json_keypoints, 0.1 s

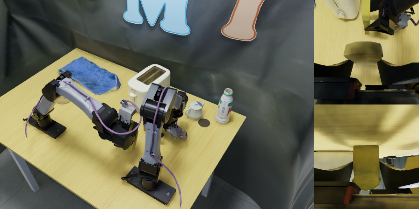R 280 -131 58, 0 59 -81, -100 2 1, 86. L 110 -120 106, 79 1 -61, 1 -100 -1, 76. Camera -506 -673 1065, 61 39 -69, 54 -84 0
{"right": {"points": [279.8, -201.8, 155.3, 332.6, -132.2, 57.5, 226.9, -130.4, 58.8]}, "left": {"points": [15.3, -121.5, 178.6, 110.8, -167.6, 104.9, 110.1, -71.8, 106.3]}}

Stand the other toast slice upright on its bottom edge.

{"right": {"points": [280.4, -207.2, 157.6, 334.4, -138.1, 59.7, 227.4, -136.6, 60.3]}, "left": {"points": [15.3, -121.5, 178.6, 110.9, -166.3, 105.0, 110.3, -73.0, 106.4]}}
